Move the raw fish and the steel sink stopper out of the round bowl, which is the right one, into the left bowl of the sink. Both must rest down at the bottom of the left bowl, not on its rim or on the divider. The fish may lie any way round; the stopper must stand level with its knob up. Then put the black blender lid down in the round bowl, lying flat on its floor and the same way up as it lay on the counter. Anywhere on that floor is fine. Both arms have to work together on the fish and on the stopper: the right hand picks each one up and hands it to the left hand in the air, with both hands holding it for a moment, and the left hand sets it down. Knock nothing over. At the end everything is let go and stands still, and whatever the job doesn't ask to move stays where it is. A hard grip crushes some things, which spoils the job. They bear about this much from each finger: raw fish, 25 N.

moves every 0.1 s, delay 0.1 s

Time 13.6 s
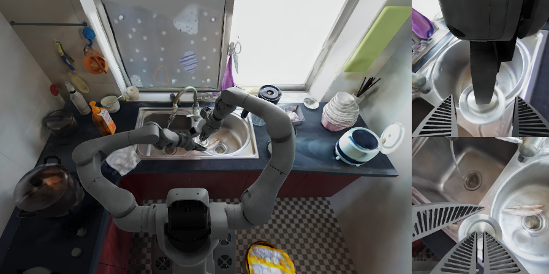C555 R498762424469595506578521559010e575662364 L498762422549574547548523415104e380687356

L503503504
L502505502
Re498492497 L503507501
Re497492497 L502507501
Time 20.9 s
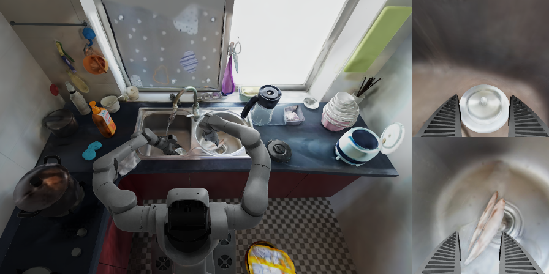C555 R517820457512597523587500451075e559711376 L464830441556582515526500403088e388717360

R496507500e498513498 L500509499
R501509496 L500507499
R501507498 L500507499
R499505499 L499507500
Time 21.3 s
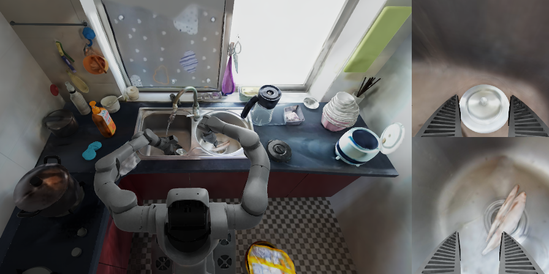C555 R514822456512597523587501451075e557715375 L465832441556582515526500403088e390718361

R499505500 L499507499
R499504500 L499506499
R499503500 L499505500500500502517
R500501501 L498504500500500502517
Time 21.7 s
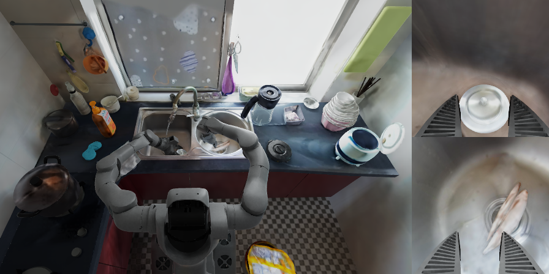C555 R514824456512597523587500451075e557716375 L465834441556582515526500403091e390719361

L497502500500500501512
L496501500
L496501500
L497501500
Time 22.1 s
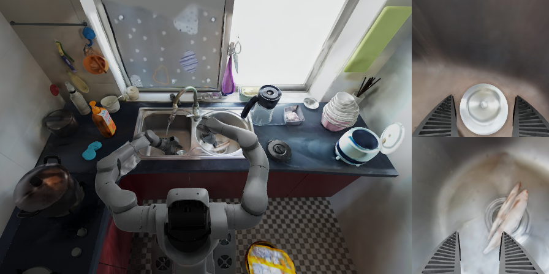C555 R514824456512597523587500451075e556716375 L465834441555582515525500403104e391719361

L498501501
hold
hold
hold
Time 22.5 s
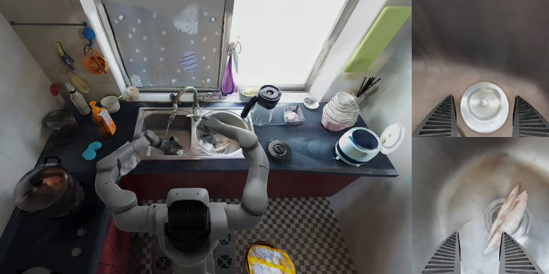C555 R514824456513596523587500451075e557716375 L465834441555582515525500403104e390719361

hold
R512501497502506499500
R522501495503510498500
R527500495503511497500
R515498497501507499500
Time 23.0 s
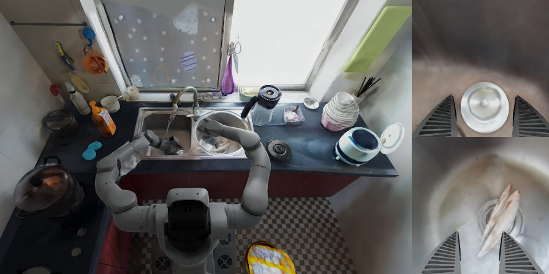C555 R519825455516595525583500445075e559715375 L465834441555582515525500403104e391719361

R512498497501506499500
R513499496501506499500
R513499496501506499500
R512499496501505499500
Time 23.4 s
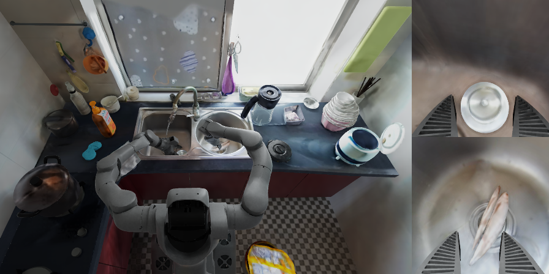C555 R523824454519595526579501438075e562714375 L465834441555582515525500403104e391719361

R510500497500504499500
R509500497500504499500
R508499497500503499500
R507499497500503500500
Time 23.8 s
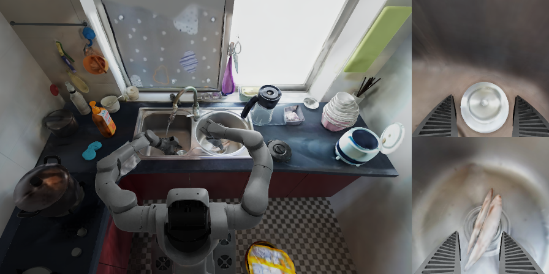C555 R526824454522594526576501435075e563713374 L465834441555582515525500403104e391719361

R508500497500504500500
R507500497500503499500
R504500496
R502500497
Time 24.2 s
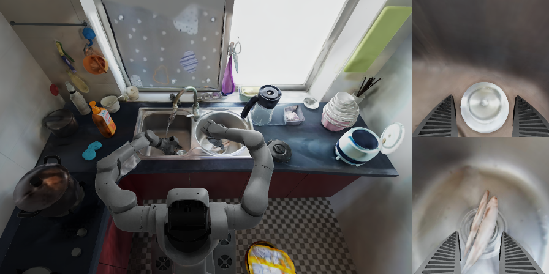C555 R528824454523594526574501433075e564713374 L465834441555582515525500403104e391719361

R502500498
R502500498
R502500498
R502500499
